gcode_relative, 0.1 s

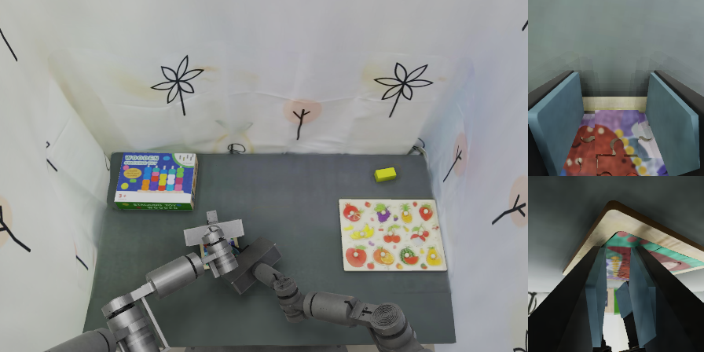R 448 88 23, 53 49 -69, -68 74 1, 14. L 520 141 23, 42 10 -90, 19 -98 -2, 40. Camera 19 -17 1295, 47 1 -88, -1 -100 -2

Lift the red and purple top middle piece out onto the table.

T1 G91 G1 X0.0 Y0.0 Z0.0 A0.0 B0.0 C0.0 S13.9
T2 G91 G1 X0.0 Y0.3 Z0.8 A0.0 B0.1 C0.1 S40.2
